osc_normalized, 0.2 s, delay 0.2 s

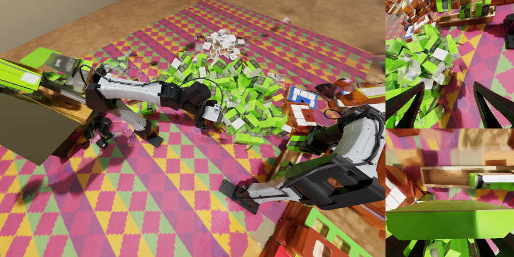R 347 -435 188, 13 -10 -99, -98 12 -15, 68. L 210 -15 227, 39 -63 -67, -91 -19 -36, 89. Camera -87 -83 711, 37 24 -90, 54 -84 0

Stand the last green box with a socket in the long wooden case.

[-0.005, -0.013, -0.102, -0.003, 0.014, -0.004, -0.34, 0.000, 0.000, 0.000, 0.000, 0.000, 0.000, -0.84]
